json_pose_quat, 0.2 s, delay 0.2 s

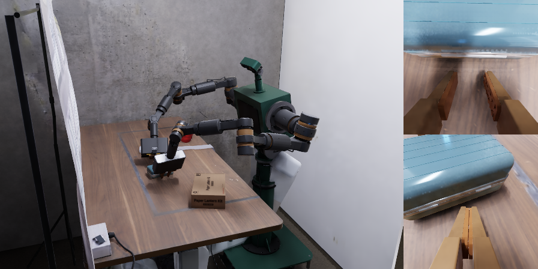R 609 19 24, 17 75 -64, 97 -23 0, 0. L 590 143 22, 7 -49 -87, -99 -15 1, 24. Camera 963 1675 803, -32 -88 -34, -94 34 0
{"right": {"position": [0.609, 0.019, 0.024], "rotation": [0.265, -0.710, -0.562, -0.332], "gripper": 0.000}, "left": {"position": [0.590, 0.143, 0.022], "rotation": [0.172, 0.735, -0.627, 0.192], "gripper": 0.024}}

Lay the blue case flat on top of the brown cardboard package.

{"right": {"position": [0.608, 0.029, 0.023], "rotation": [0.264, -0.710, -0.562, -0.333]}, "left": {"position": [0.593, 0.132, 0.021], "rotation": [0.172, 0.733, -0.628, 0.197]}}
